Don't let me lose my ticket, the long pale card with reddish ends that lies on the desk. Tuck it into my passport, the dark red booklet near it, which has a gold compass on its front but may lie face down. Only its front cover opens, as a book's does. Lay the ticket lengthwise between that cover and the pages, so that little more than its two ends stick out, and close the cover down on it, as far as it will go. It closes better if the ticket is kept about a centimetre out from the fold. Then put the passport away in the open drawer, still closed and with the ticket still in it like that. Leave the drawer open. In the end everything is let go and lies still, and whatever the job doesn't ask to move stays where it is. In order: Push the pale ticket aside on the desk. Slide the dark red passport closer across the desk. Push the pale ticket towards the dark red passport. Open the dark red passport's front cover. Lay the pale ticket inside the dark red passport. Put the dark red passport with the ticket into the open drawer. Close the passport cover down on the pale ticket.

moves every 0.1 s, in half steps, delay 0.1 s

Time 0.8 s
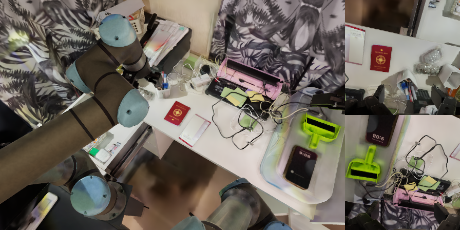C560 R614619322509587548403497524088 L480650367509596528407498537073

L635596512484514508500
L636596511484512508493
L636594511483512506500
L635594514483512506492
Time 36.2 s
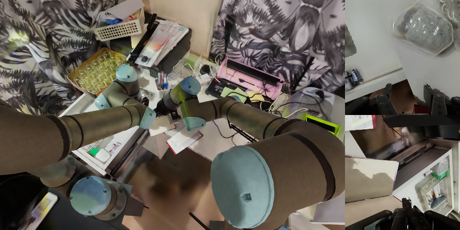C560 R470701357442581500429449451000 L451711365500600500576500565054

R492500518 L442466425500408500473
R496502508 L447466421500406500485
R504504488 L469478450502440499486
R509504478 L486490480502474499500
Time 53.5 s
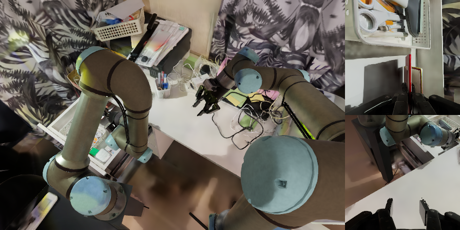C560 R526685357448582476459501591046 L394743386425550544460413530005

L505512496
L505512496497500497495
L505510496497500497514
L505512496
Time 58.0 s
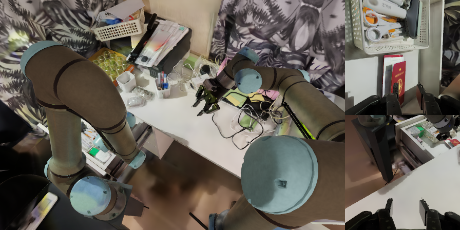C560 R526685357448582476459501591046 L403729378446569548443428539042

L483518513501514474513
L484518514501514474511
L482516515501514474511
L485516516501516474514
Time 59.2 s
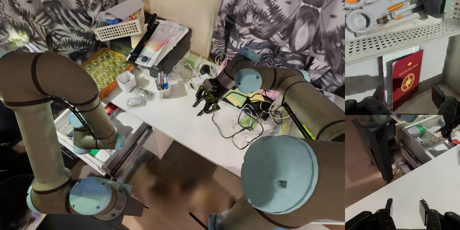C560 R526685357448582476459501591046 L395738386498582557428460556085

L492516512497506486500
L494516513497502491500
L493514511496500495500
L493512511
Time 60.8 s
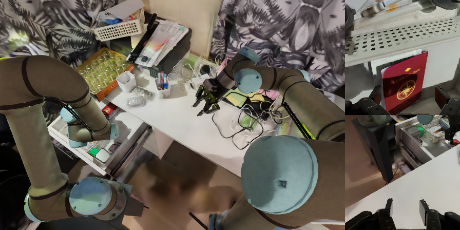C560 R526685357448582476459501591046 L393745392510584553425471560085

L499504503497500499500
L498504505
L498504505
L498500505
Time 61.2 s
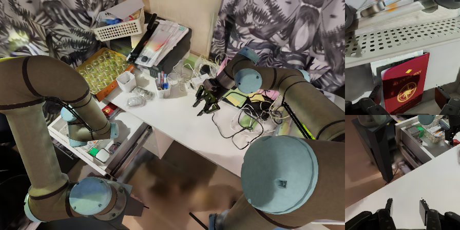C560 R526685357448582476459501591046 L393746392510585552425472560085

L500504504499500498500
L499504503
L498506505
L497504503
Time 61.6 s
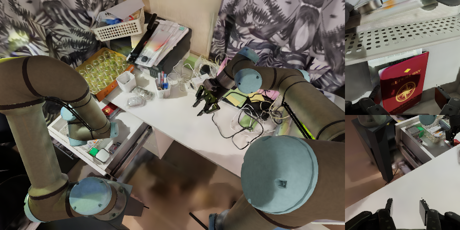C560 R526685357448582476459501591046 L393747393511585551425473560085

L499504503
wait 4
L498502501
L498504501
L498504501
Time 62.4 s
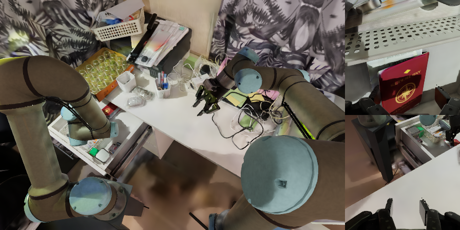C560 R526685357448582476459501591046 L393747393511585551425473560085

L498504501
L498504501
L498506501
L498506501
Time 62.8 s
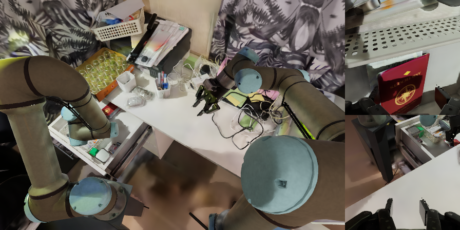C560 R526685357448582476459501591046 L392748393511585551425473560085

L498504501
L499504503
L499504503
hold
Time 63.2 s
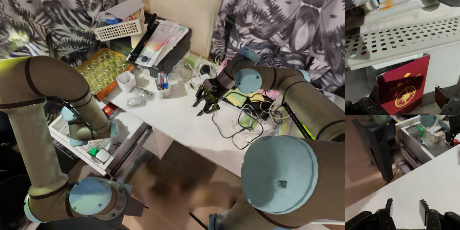C560 R526685357448582476459501591046 L392749394511585551425473560085

L500502500
L500502500
hold
L500502500
hold
L498502501
L498502501
hold
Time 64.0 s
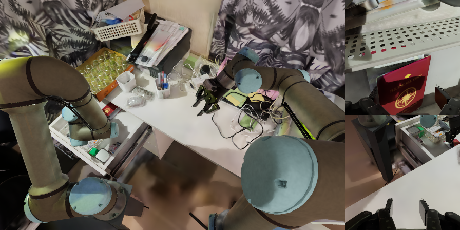C560 R526685357448582476459501591046 L392750394511585551425473560085

L500504500
hold
hold
hold
L500502500
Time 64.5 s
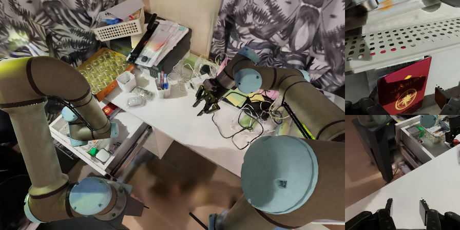C560 R526685357448582476459501591046 L392750394511585551425473560085

hold
L500504500
hold
hold
L498502501
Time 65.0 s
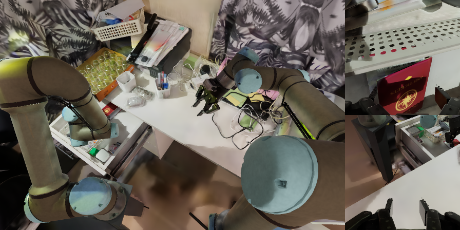C560 R526685357448582476459501591046 L392751394511585551425473560085

hold
hold
L500502500
hold
hold
L500502500
hold
L500504500
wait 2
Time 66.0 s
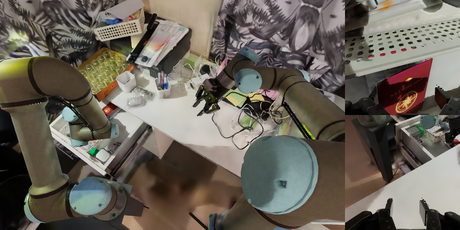C560 R526685357448582476459501591046 L392751394511585552425473560085

L500500500
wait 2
L500498500
L500496500
L500494500
L500494500
hold
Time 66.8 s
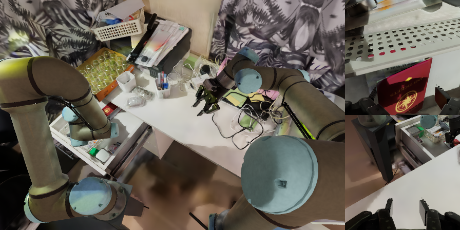C560 R526685357448582476459501591046 L392751394511585551425473560085

hold
hold
hold
L500500500
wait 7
L500512500
L500514500
L500514500
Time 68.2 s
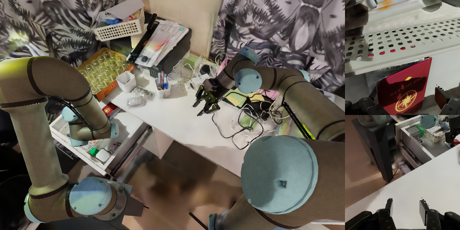C560 R526685357448582476459501591046 L392751395511585552425473560086

L499508496
L498514501497500497500
L496510495492500495500
L498510494490500491500
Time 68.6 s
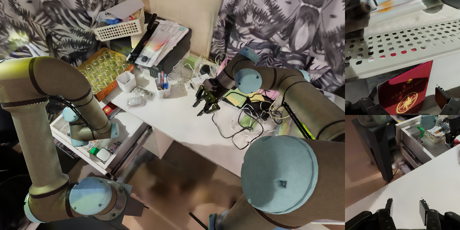C560 R526685357448582476459501591046 L392752395513585551424475560086

L497508493490500491500
L500508494492500490500
L500506494490500491500
L502506495490500491500
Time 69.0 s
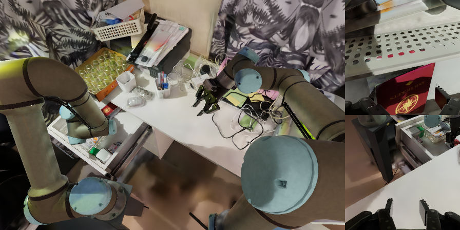C560 R526685357448582476459501591046 L392752394517586548423481561085

L502506495490500491500
L503506497492500490500
L503504497492500490500
L503504497492500490500
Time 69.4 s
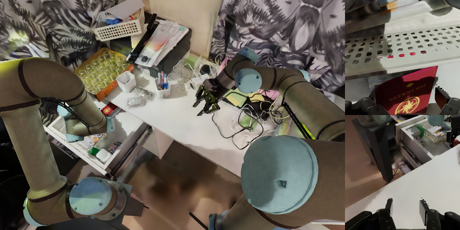C560 R526685357448582476459501591046 L393753394523588542422490562085

L501504497492500490500
L499502498495500493500
hold
hold
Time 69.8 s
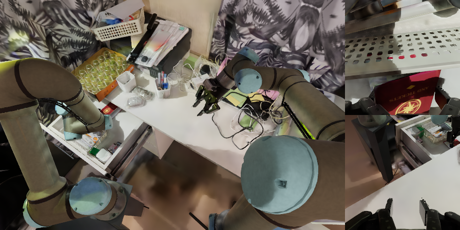C560 R526685357448582476459501591046 L393754393527588539422496562085

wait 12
L505498502501500502500
L508494504501500504500
L506486504509500512500
L501482504516500520500
L501480502520500525500
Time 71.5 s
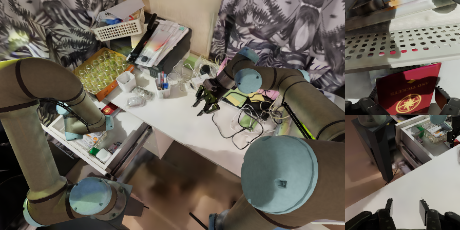C560 R526685357448582476459501591046 L393752394521588543422488562085

L501482502521500527500
L502492499513500517500
L499498498505500507500
L499502498
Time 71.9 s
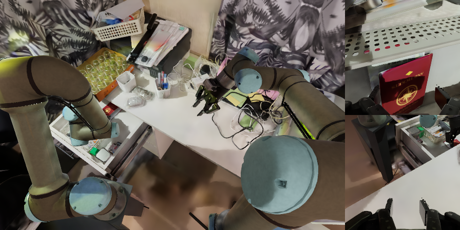C560 R526685357448582476459501591046 L394749394511585551425474560085

hold
hold
hold
L498500501500500506500
L497500499498498511500
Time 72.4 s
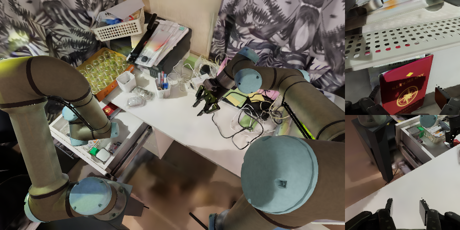C560 R526685357448582476459501591046 L393749394511585551425474560085

L497500497499498513500
L497498497498498511500
L494500496498498511500
L496500495498498511500
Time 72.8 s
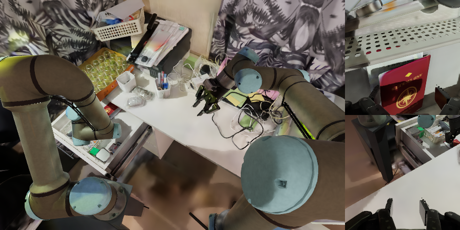C560 R526685357448582476459501591046 L393749393503587550426468560085

L494500496499496513500
L496498495499496513500
L495498498499496513500
L497500499498498507500
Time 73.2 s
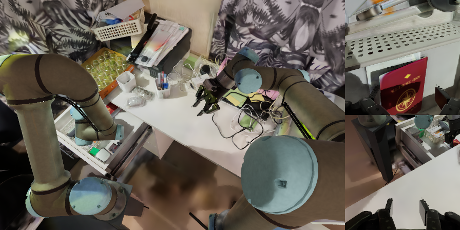C560 R526685357448582476459501591046 L392749393495587549428463559085

L496502501
L496504501
L496502501
L498504501
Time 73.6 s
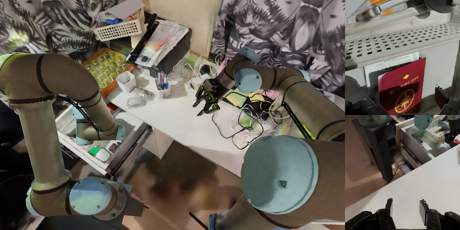C560 R526685357448582476459501591046 L391749393494587549428462558085

L497506499
L498506501
L497506499
L498504501
L497506499
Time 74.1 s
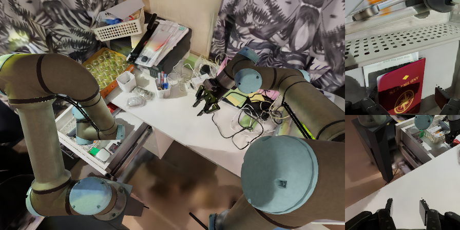C560 R526685357448582476459501591046 L391750394494587549428462558085

L498504501
L499506498
hold
L499504498
L499504498
L499504498
L500504500
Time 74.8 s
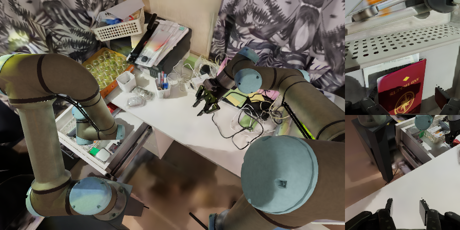C560 R526685357448582476459501591046 L391750394494587549428462558085

L500500500
hold
L499498498
L500496500
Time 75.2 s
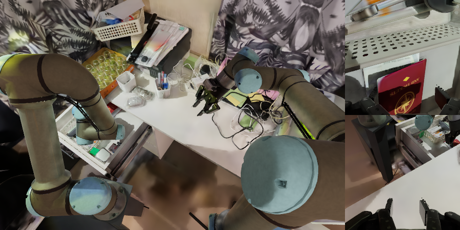C560 R526685357448582476459501591046 L391750394494587549428462558085

hold
hold
hold
hold
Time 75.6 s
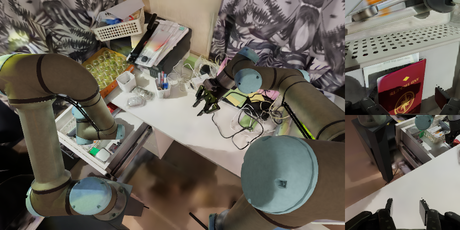C560 R526685357448582476459501591046 L391750394494587549428462558085

hold
L500500500
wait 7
L500512500
L500514500
L502516499499500496500
L499514492493500494500
L501516497493500492500
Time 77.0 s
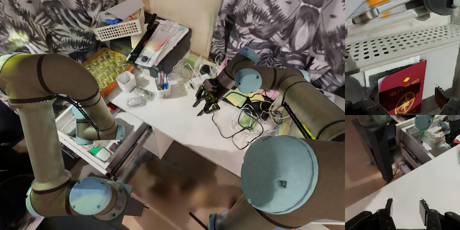C560 R526685357448582476459501591046 L391750394495587549428463558085

L500500500500500500500
L500500500
L499496498
hold
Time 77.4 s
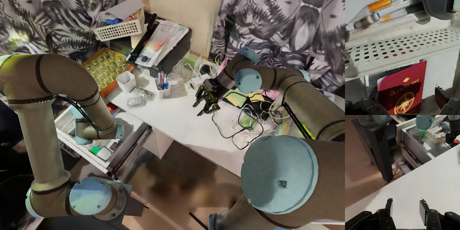C560 R526685357448582476459501591046 L391750394495587550428463558085

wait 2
L502498499
L503496497
L505492496
L506492498
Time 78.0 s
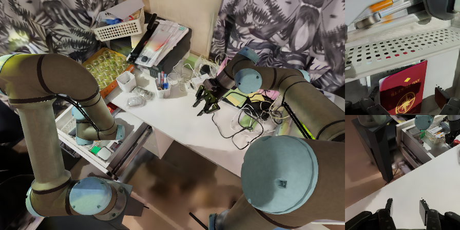C560 R526685357448582476459501591046 L391750393495587549428463558085

L509470484
L510452469
L513432455
L513432455
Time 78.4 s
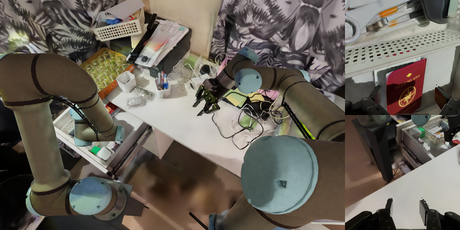C560 R526685357448582476459501591046 L393743389495587549428463558085

L515428454
L515428454
L517426453
L516428451
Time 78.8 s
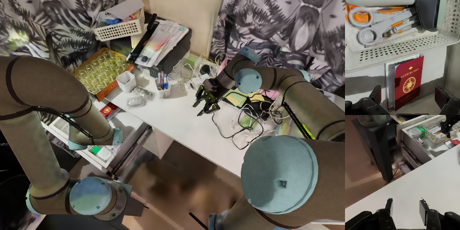C560 R526685357448582476459501591046 L396730380495587549428463558085

L510452469
L504480488
hold
hold
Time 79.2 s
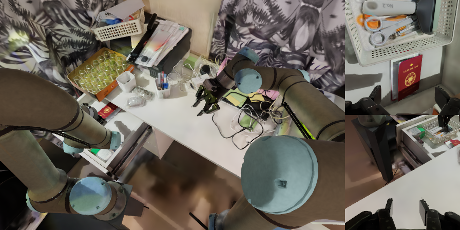C560 R526685357448582476459501591046 L397724376495587549428463558085

hold
hold
hold
hold
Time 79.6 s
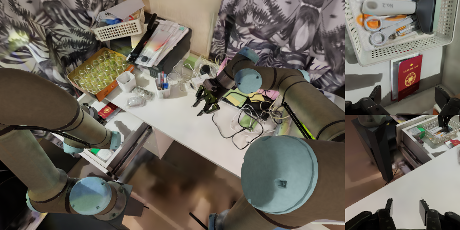C560 R526685357448582476459501591046 L397724376495587550428463558085

hold
hold
hold
hold
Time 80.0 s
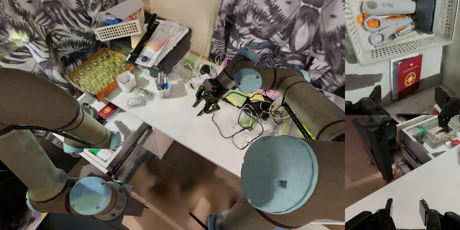C560 R526685357448582476459501591046 L397724376495587550428463558085

hold
hold
hold
hold
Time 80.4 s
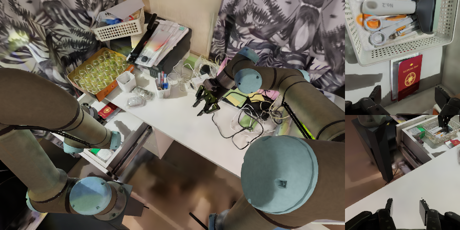C560 R526685357448582476459501591046 L397724376495587550428463558085

done
